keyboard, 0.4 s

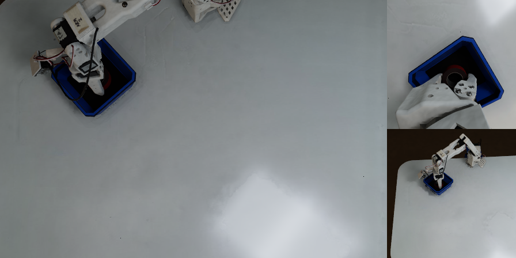R -185 667 220, 2 100 3, 14 2 -99, 44. Camera 688, -3 98 18, 100 3 0

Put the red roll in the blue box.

> d1 j1 z15
